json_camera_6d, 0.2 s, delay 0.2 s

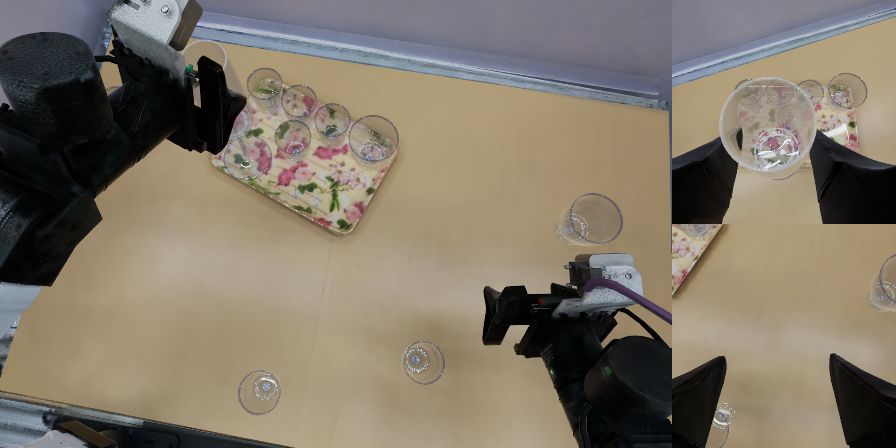R 238 84 545, -4 -70 71, 100 -3 2, 83. L -135 -154 482, 45 -69 57, 87 47 -11, 53. Camera 757, 0 -24 -97
{"right": {"position": [0.238, 0.084, 0.545], "rotation": [-0.006, -0.710, -0.704, 0.999, -0.029, 0.020], "gripper": 0.083}, "left": {"position": [-0.135, -0.154, 0.482], "rotation": [0.193, -0.551, -0.812, 0.874, 0.472, -0.112], "gripper": 0.053}}

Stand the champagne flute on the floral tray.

{"right": {"position": [0.238, 0.084, 0.546], "rotation": [-0.007, -0.711, -0.703, 0.999, -0.030, 0.020], "gripper": 0.083}, "left": {"position": [-0.088, -0.126, 0.468], "rotation": [0.183, -0.538, -0.823, 0.871, 0.477, -0.117], "gripper": 0.038}}
